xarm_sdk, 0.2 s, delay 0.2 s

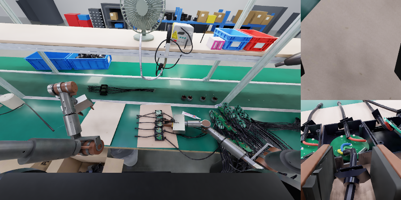R 530 -149 30, 19 92 -35, 97 -22 -6, 26. L 571 447 125, 26 0 -97, 59 -79 16, 72. Base. Head 0 49. Camera 150 0 720, 67 -3 -74, 0 -100 4
right.set_servo_cartesian([530.5, -148.9, 30.0, -169.5, -69.2, 67.2])
right.set_gripper_position(310)
left.set_servo_cartesian([570.7, 447.4, 125.2, 170.6, -12.0, 38.6])
left.set_gripper_position(850)
base.move(0.0, 0.0, 0.0)
head.move(0.0, 48.7)

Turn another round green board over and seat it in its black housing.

right.set_servo_cartesian([528.3, -148.9, 26.4, -179.1, -71.8, 77.4])
right.set_gripper_position(237)
left.set_servo_cartesian([570.6, 447.4, 125.1, 170.7, -12.0, 38.5])
